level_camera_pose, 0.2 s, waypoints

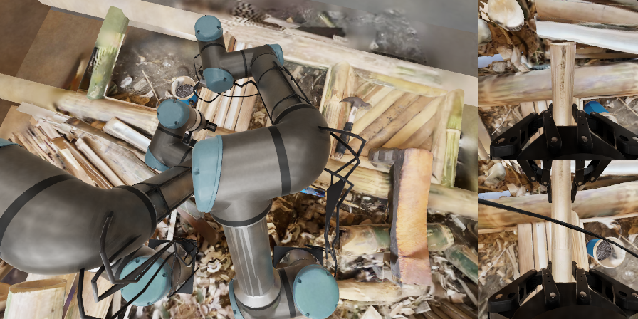R -94 892 497, 0 100 -1, -93 0 36, 46. L -151 897 349, 11 95 28, -93 0 36, 45. Camera 1068, -2 97 23, 100 2 0
R476723374500600499407500536046 L462724337511595528407500536045

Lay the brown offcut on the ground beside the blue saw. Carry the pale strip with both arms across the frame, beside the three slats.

R496723384500600500408500540006 L480724347513595527410500544006
